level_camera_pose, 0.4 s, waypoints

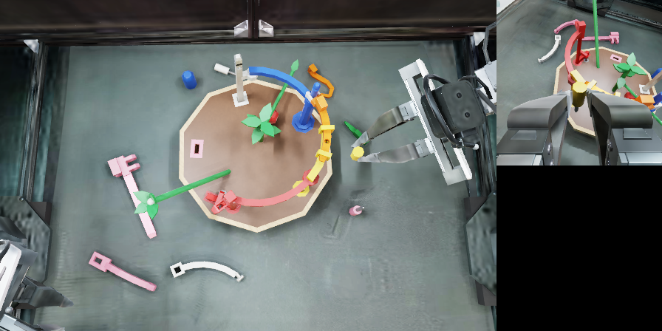R 148 498 130, -80 55 -23, -34 -10 94, 13. L -243 506 -80, 46 87 -19, 36 1 93, 24. Camera 718, -1 98 22, 100 1 0
R537625283420555477466490594013 L439627230546587481536501593024

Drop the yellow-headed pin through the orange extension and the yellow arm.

R537622287413544477473498596000
